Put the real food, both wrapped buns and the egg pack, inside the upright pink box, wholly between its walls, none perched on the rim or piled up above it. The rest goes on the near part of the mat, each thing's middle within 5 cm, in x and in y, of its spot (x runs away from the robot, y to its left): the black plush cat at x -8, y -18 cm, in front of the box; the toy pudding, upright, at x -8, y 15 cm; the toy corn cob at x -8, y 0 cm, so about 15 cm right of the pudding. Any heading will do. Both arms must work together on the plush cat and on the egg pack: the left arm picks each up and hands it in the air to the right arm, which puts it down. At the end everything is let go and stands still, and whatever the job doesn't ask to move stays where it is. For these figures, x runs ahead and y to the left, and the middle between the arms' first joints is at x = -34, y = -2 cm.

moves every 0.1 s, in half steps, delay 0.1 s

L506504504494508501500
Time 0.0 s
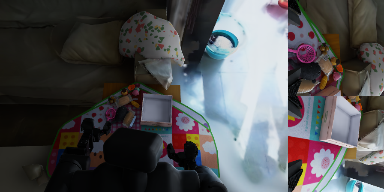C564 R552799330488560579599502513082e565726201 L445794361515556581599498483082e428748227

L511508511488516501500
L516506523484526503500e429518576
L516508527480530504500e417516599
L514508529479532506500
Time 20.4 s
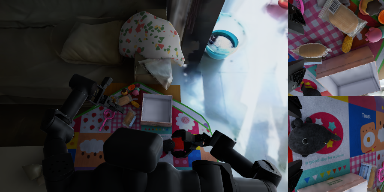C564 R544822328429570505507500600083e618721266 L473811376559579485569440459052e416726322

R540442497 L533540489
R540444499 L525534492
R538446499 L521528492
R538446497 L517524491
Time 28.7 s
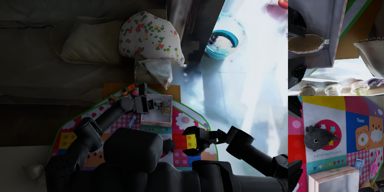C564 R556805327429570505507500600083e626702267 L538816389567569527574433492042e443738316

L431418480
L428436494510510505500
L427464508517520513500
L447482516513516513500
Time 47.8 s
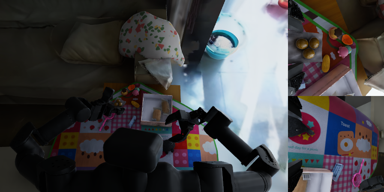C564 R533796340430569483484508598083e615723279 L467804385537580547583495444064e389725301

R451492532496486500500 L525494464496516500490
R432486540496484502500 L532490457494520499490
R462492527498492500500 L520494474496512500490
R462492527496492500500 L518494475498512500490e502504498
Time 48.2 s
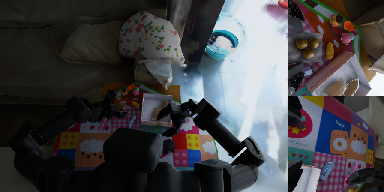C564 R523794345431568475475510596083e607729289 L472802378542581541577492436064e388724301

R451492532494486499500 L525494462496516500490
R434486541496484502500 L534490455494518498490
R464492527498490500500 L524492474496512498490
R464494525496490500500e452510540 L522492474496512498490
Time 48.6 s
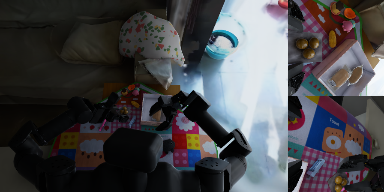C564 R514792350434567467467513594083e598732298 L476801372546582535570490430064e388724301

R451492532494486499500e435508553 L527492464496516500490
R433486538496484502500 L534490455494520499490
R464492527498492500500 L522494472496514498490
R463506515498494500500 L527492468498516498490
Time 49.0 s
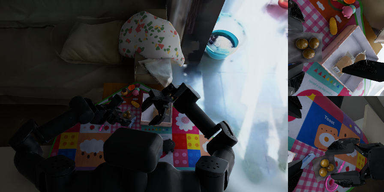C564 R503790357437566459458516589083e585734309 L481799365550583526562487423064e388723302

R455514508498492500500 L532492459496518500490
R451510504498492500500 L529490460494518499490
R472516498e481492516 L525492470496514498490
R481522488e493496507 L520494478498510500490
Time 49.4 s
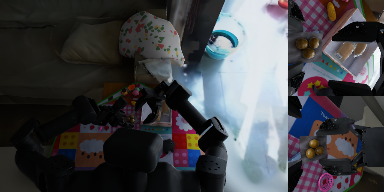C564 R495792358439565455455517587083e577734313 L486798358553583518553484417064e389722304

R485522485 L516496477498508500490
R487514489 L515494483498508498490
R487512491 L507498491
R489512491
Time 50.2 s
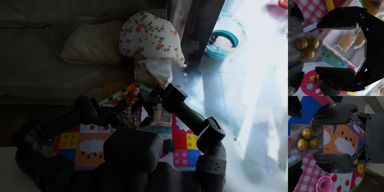C564 R491797355439565455455517587083e575735313 L489797354555583514548482414064e390722305

R494504496500500500460
R498502498500500500460
R500502498500500500460
R500502500500500500460
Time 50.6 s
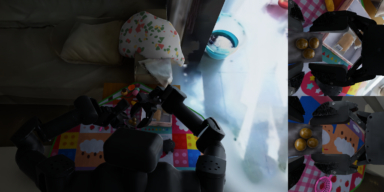C564 R490798354439565455454517587066e575735313 L489797354555583514548482414064e390722305

R500502500500500500460
R500502500500500500460
R500500500500500500460
R500500500
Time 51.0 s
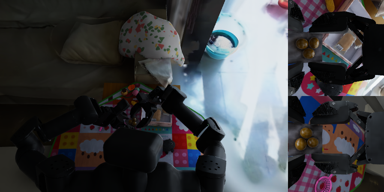C564 R490798354439565455454517587064e575735313 L489797354555583513548482414064e390722305

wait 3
L502500500500500500514
L502500500500500500514
L502500500500500500512
L498500500500500502507
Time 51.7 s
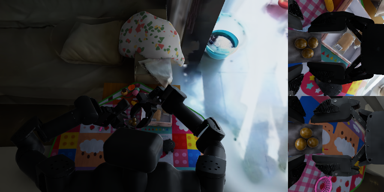C564 R490798354439565455454517587064e575735313 L489797354555582514548482414073e390722305

hold
hold
hold
hold
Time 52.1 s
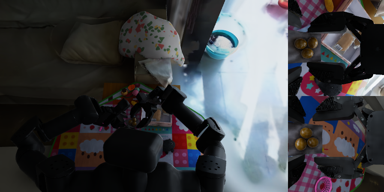C564 R490798354439565455454517587064e575735313 L489797354555583514548483414077e390722305

R511504513502506494490 L488486497
R524508526507512489490 L478468494
R539510541511518483490 L460460517502496500500
R544510552514522481490 L449462536504494500500
R525504532509514489490 L463478529
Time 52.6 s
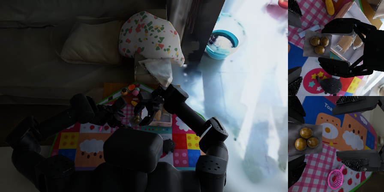C564 R495801360441573465465516592064e578734312 L485791355554583514549483414077e387719304

R522502528507512491490 L481504539504494500500
R529506539509518485490 L487522555506490501500
R533506539509518487490 L485526553506490501500
R529504537509516487490 L490526549504492500493
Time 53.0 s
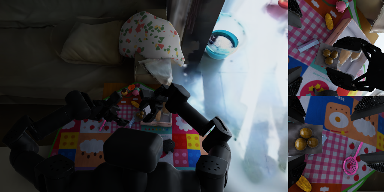C564 R501803367445580476478513597064e581733312 L480791364553582521553486417077e386718304

R535508541511518485490 L487530557504490500493
R529506535509516487490 L490526551504490500494
R529506535509516487490 L488526551506490501494e518522504
R535508541511518485490 L487530557506490501500e522524504
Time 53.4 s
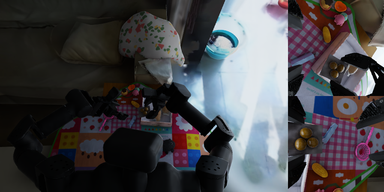C564 R508804375452587488491508599064e583732312 L477796375551581527559490420071e389720306

R531506535509516487490 L488526551504490500500
R527512532507514487490 L489526553506490501488
R527518536509516485490 L489528561506490501489
R524516530507514487490 L488526549504492500491
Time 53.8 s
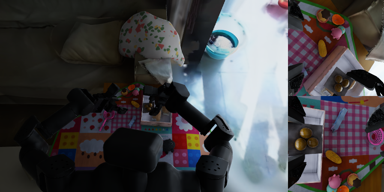C564 R514807382460592500503502600064e582732313 L475802387549580534564493424064e393724307

R511532515502508494490 L488526551506490501500
R501548512 L487528561506490501500
R499550506 L488526551504492500500
R500544502 L490522545504492500500
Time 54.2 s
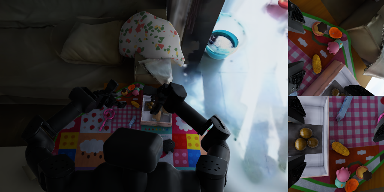C564 R516813386464593504508499600064e579733313 L472807398546579540569496428058e398726310

R496536500 L490520541504492500500
R496532498 L491520537504494500500
R496526498 L493516532504494500500
R498518498 L496510522
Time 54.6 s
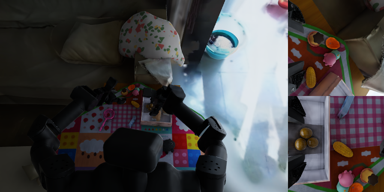C564 R516820387464593504509499600064e576734313 L470811406544578545573498432058e402728312

R498516498 L496508518
R498516500 L494506518502498500500e514510501
R498516498 L497508516e512512499
R500514498 L499508510502496500500
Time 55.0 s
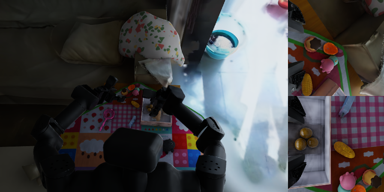C564 R516823387464593504509499600064e575735313 L470812410543577547574499433058e405729313

R500512498 L495508512
R498512500 L495508514
R498510500 L497506510
R498506498500498500514 L499502506
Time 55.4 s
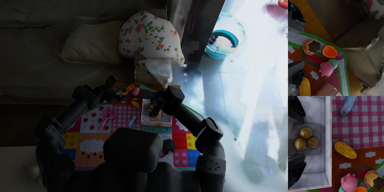C564 R516825387464593504509499600064e574735313 L469814412542577548575500434058e407730314

R500502498500500500510
R500502498500500500508
hold
hold
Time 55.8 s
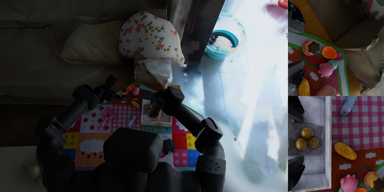C564 R515826387464593504508499600073e574735313 L469814413542577548575500434058e408730314

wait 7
R506478501 L509518511
R514458499 L520536524
R518438500 L522538522
R516426501 L519532518
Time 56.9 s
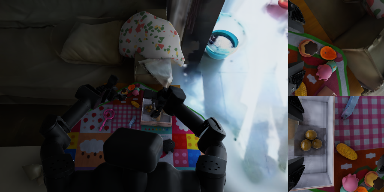C564 R517823386464593503508500600073e576735313 L471817415542577548575500434058e412731316

R512434503 L511524515
R512436495 L511522513
R515432483 L511520515
R511442485 L509516511
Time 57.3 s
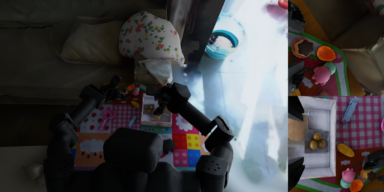C564 R521810385464593503508500600073e584732312 L474823418542577548575500434058e420731319

R503460464 L504508504500498500460
R501474440 L498502502500498500460
R499484438 L498500500500498500460
R497484446 L498500500500498500460
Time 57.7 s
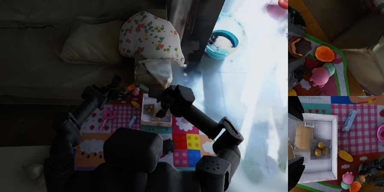C564 R524801376464593504508499600073e592730307 L475825420542577548575500434044e424731320

R500484448 L500502500500500500460
R501490468 L496502500500500500460
R497496488 L498500500
L502480500
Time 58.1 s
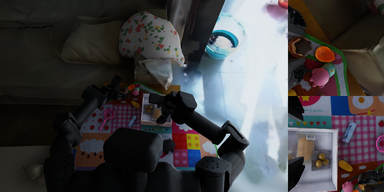C564 R524799368464593504508499600073e596730303 L475825420542577549576500435044e423731320

L498462500
L498448502
L498448504
L500454504
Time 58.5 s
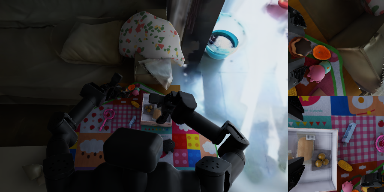C564 R524799368464593504508499600073e596730303 L475818419542577548576500434044e419730319

L500466504
L500472502
L498476502
L498478504
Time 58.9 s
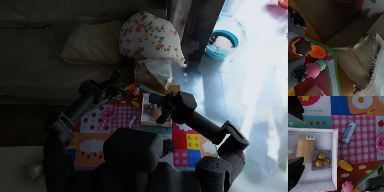C564 R524799368464593504508499600073e596730303 L476811419542577548575500434044e416729319

L498480504
L498482502
L498484502
L498484502
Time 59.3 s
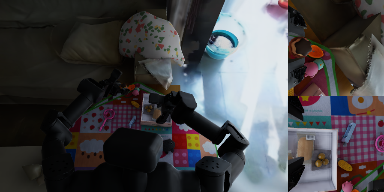C564 R524799368464593504508499600073e596730303 L476808419542577548575500434044e414728320

L498486504
L498492504
hold
hold
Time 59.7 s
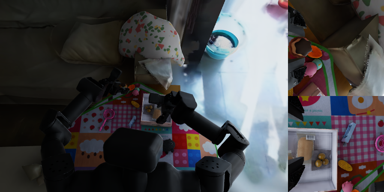C564 R524799368464593504508499600073e596730303 L475806419542577548575500434044e412727319

hold
L492502473
L487504445
L484512426
L484514422
L486510425
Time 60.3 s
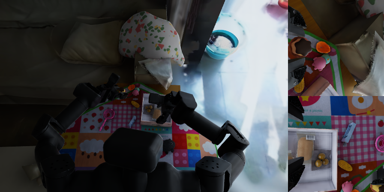C564 R524799368464593504508499600073e596730303 L473806410542576549576501435044e405729313

L490508451
L492508451
L489506439
L484512422
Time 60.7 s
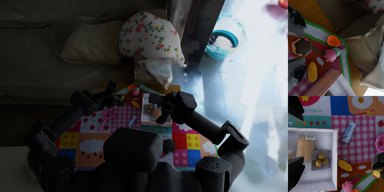C564 R524799368464593504508499600073e596730303 L471807400542576549576501435044e399730306

L490508449e477510460
L492506451e479508460
L489506441
L486510425
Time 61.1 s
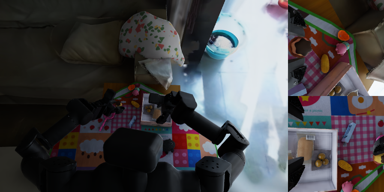C564 R524799368464593504508499600073e596730303 L468808387542576549576501435044e392731297

L490508449
L492506451
L489504441
L484510422
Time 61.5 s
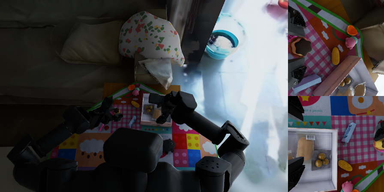C564 R524799368464593504508499600073e596730303 L466809376542576549576501435044e386729289

L490510449
L492508449
L489506439
L484510422
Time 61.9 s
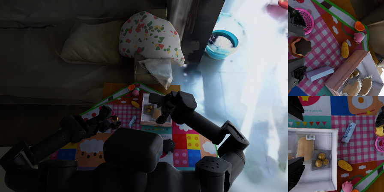C564 R524799368464593504508499600073e596730303 L463810365542576549576501435044e381726282

L490510449e485490467
L492510447e487490467
L489506439
L486510423
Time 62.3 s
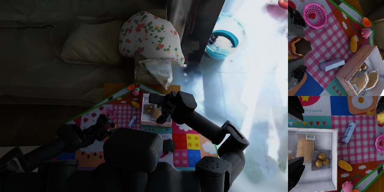C564 R524799368464593504508499600073e596730303 L461812353542576549576500435044e377723275

L490508447
L493514445
L489516441
L488522433
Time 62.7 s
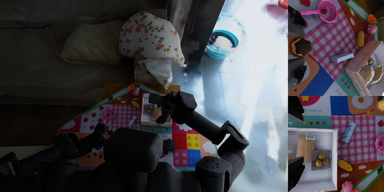C564 R524799368464593504508499600073e596730303 L459813343542576550576501435044e373718271

L490526447
L493526461
L495526469
L494522475
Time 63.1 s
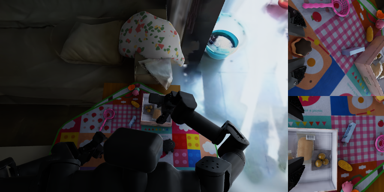C564 R524799368464593504508499600073e596730303 L457817333542576549576500434044e372716267

L497516484
L499516490
L502516494
L502516494
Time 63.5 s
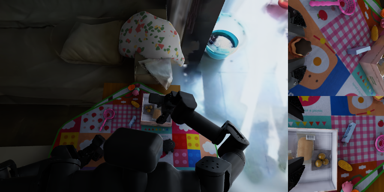C564 R524799368464593504508499600073e596730303 L456821331542577549576501435044e372716266

L504516494
L502516496
L502512496
L502506496500500498518
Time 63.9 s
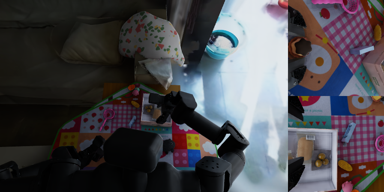C564 R524799368464593504508499600073e596730303 L456823331541577549576501435044e373718266

L504504496500500498518
L504504496498500500516
L504502496498500500508
hold
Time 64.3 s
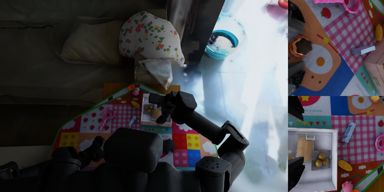C564 R524799368464593504508499600073e596730303 L456824330542577549576500435060e373718266

hold
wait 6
R518500500500500500509 L489476489
R538500499500500500509 L480452478
R562500501500500498508 L486446499502510504500
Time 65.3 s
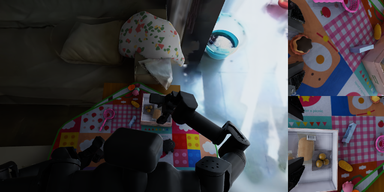C564 R525799368464593504508499600076e597730302 L456821329542577548576499435061e372716266

R570500500500500500505 L502450522503518508500
R550500498 L505462531503514506500
R542500500 L516482544503520510500
R538500499 L525496556503530514500
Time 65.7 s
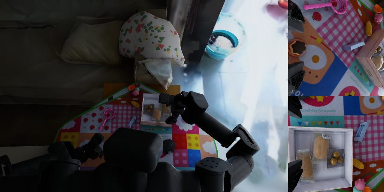C564 R537799368464593503508499600083e604727298 L456814331543579544568503427061e370711269

R532500501 L524490554507518509500
R512502501 L517492556507518509500
L525500556503528514500
L520494550505518508500
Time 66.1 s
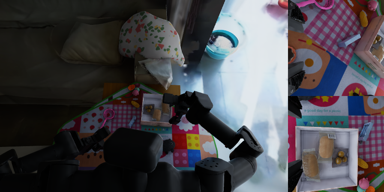C564 R541799368464593504508499600082e606726296 L460814338544581538556508418061e373717273

L522492552505520508495
L526502554503530514495
L522494550505520508500
L520494548505518508489
